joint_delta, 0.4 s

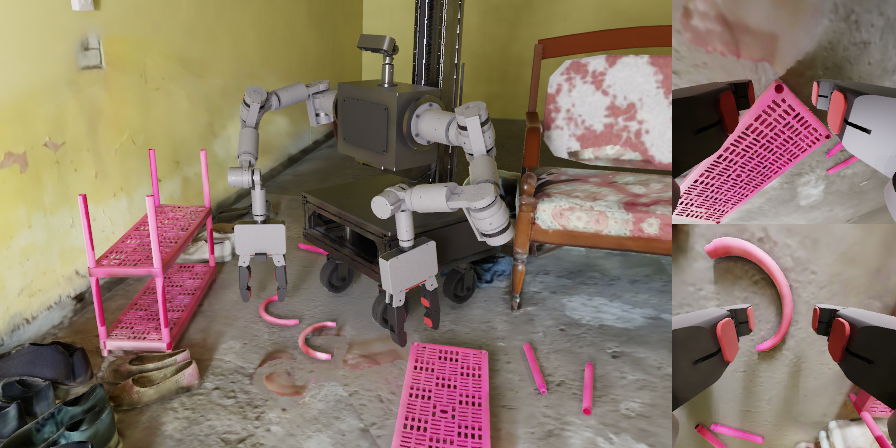R joints -10 96 -38 -54 105 55 1, 386 -196 61, 0 0 -100, 84 -55 0, 106. L joints 23 44 10 -118 110 -79 -165, 158 371 116, -15 4 -99, -99 6 15, 106. Camera 1239 1547 1042, -52 -78 -34, -83 56 0

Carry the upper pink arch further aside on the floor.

R443509494559484479470500 L500500500500500500500499
